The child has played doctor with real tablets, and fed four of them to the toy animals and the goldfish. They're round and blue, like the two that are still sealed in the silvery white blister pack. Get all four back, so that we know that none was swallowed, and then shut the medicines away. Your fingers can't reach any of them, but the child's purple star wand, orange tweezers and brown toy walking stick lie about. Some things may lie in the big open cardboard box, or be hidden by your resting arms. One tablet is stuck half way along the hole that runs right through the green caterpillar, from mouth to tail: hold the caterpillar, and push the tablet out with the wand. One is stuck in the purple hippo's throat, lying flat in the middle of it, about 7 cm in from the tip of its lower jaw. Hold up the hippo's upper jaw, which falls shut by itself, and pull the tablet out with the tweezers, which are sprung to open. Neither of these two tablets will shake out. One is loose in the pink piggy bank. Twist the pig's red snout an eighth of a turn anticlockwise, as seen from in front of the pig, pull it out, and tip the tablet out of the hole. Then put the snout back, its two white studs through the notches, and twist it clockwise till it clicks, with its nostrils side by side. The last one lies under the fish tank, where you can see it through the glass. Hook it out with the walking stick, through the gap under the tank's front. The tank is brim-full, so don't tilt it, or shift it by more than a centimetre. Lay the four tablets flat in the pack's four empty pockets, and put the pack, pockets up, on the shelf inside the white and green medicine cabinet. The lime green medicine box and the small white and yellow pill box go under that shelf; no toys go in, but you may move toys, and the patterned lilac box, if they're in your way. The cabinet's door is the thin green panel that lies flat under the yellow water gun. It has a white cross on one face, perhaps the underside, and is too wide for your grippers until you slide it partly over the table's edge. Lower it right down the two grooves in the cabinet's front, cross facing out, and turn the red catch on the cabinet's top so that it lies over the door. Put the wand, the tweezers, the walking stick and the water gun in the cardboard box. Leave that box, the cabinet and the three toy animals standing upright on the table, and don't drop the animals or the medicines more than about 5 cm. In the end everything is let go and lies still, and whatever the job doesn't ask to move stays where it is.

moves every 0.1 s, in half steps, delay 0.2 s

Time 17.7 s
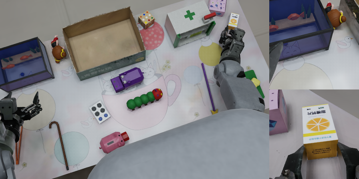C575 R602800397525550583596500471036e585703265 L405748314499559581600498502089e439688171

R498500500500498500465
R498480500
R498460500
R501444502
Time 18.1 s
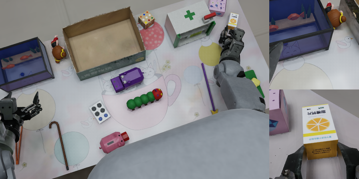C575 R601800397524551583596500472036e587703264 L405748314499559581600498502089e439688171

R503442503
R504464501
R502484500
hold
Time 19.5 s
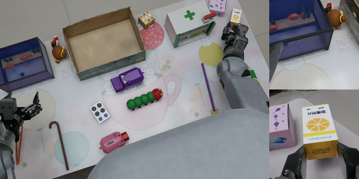C575 R601790397523550583596500473036e592702258 L405748314499559581600498502089e439688171

R485506447498490500490
R482504450500488500490
R473502444502484500490
R472510423499482498490
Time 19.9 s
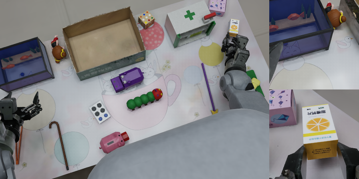C575 R598790385517550585598500481036e597700246 L405748314499559581600498502089e439688171

R481510444499488498490
R475506451500488500490
R466502446500482500490
R460510430498480500490e531476460
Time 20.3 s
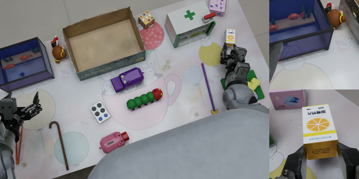C575 R594791374509550586599500490036e601697238 L405748314499559581600498502089e439688171

R473508450498486500490
R461508459500484502490
R444506461502478500490
R434512450498474500490
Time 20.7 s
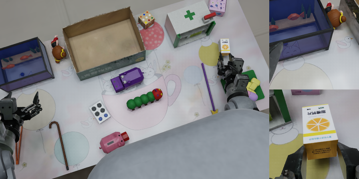C575 R588792364499550587600500501036e605694232 L405748314499559581600498502089e439688171

R457510465498482500490
R454504486500482500490
R435506498500478500490
R424510499500476500490
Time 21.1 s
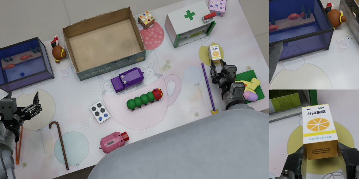C575 R579794358487550585599499515036e607692231 L405748314499559581600498502089e439688171

R448506501500484500490
R459506506500488500490
R460506511500488500490
R460504513500488500490
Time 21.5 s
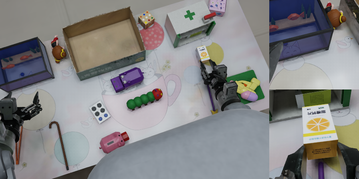C575 R568795358477550583596499526036e607693234 L405748314499559581600498502089e439688171

R468504511500490500490
R473504508500492500490
R478504507500492500490
R478504505500494500490
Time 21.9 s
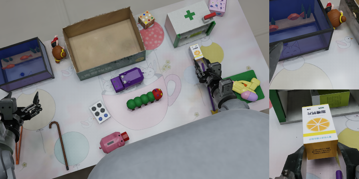C575 R562795360473550582595500532036e607694237 L405748314499559581600498502089e439688171

R482502506500494500490
R481504503500494500490
R481504503
R487502503500496500490
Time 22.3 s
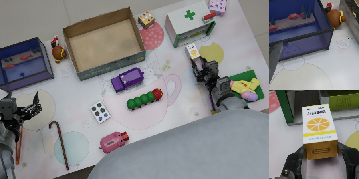C575 R559796361469550581593500535036e606694238 L405748314499559581600498502089e439688171

R489502501
R494504500
R496502499
R496502499
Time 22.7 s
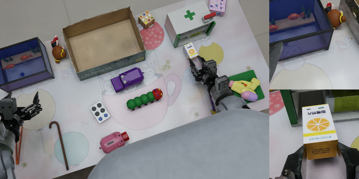C575 R558796361468550580593500537036e606695239 L405748314499559581600498502089e439688171

R494502499
R494502499
R496502499
R496500499
R496500499
R496502499
R494502499
R494502499
R494500499
R488508516500502500490
R480514532498506500490
R468512552
R467504558
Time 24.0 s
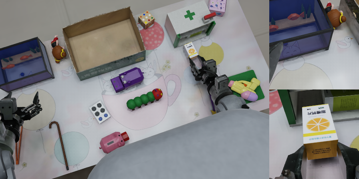C575 R557797364470551581594499535036e604696242 L405748314499559581600498502089e439688171

R480500540
R482502532
R478504532
R476500539
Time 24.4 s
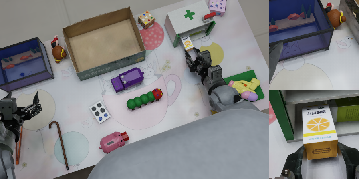C575 R554798372471551581594500534036e600699247 L405748314499559581600498502089e439688171

R480496530
R484498523
R484498521
R484498521
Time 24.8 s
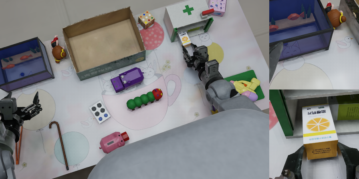C575 R551799377471551581594500534036e597700252 L405748314499559581600498502089e439688171

R485498519
R485500519
R486500515
R487502511
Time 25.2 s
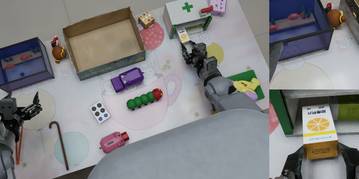C575 R550799380471551581594500534036e596701254 L405748314499559581600498502089e439688171

R490504508
R490504506502500500514
R491504502500500500506
R492504500
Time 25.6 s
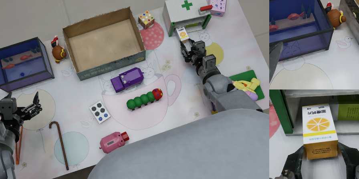C575 R549799382471550581594500534036e595701255 L405748314499559581600498502089e439688171

R494500500
R494500500
R494500500
R494500500
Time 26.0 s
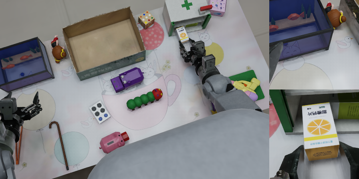C575 R549799382471551581594500534041e594701256 L405748314499559581600498502089e439688171

R494500500
R494500500
R494500499
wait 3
R509500482
R517500465
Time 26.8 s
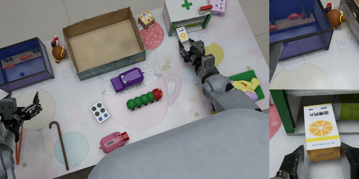C575 R549799382471551581594500534041e595701255 L405748314499559581600498502089e439688171

R520502470
R516504485500498500487
R508504500502496500487
R509510498500496500478
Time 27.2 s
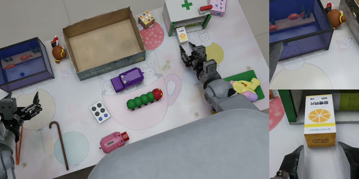C575 R550799377470551581594500535038e596701253 L405748314499559581600498502089e439688171

R507510498500496500485
R500504510500498500490
R497504520
R494500523
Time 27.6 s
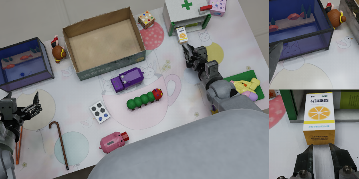C575 R551801377468550580593500537017e596701254 L405748314499559581600498502089e439688171

R495500513
R496502509
R495502511
R494502515
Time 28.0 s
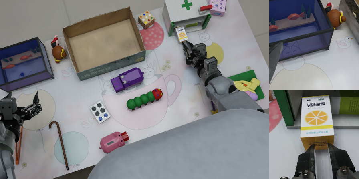C575 R550801381468550580593500537016e595701256 L405748314499559581600498502089e439688171

R494502515
R495502511
R497500505
hold
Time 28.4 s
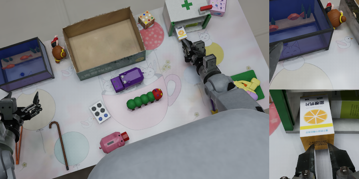C575 R549801383468550580593500537016e594701258 L405748314499559581600498502089e439688171

hold
hold
R493502511
R488502524
R486500532
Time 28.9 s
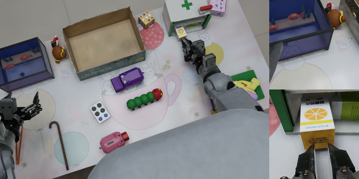C575 R549801384468550580593500537016e593702259 L405748314499559581600498502089e439688171

R488500532
R488502530
R488502530
R488502530
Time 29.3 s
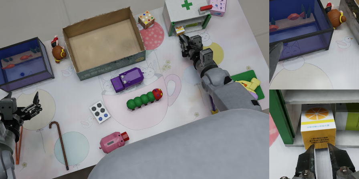C575 R546801390468550580593500537016e590702264 L405748314499559581600498502089e439688171

R488502530
R501490496
R514478462
R511462449500504500500
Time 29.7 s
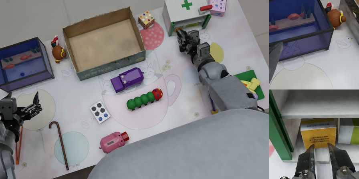C575 R543800394467550580593500538016e589702266 L405748314499559581600498502089e439688171

R501446457500510500500
R472426479501512502509
R462422488501514502509
R456420493501514502512
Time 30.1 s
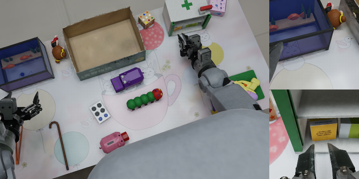C575 R543792386473551581595499532018e593702256 L405748314499559581600498502089e439688171

R455420491501514502507e497500472
R474450496501508502500e503498488
R484480496
R503502497
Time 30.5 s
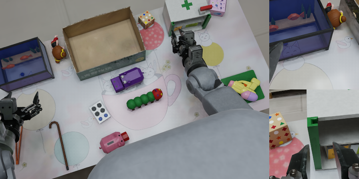C575 R536778385479550584597500524029e593702250 L405748314499559581600498502089e439688171

R502502499
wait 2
R500508510
R497516522
R495518530
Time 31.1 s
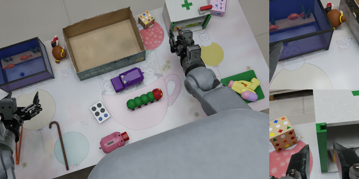C575 R536778385479550584597500524029e593702250 L405748314499559581600498502089e439688171

R492518531
R492518531
R492518531
R495512519500500500471e497500528
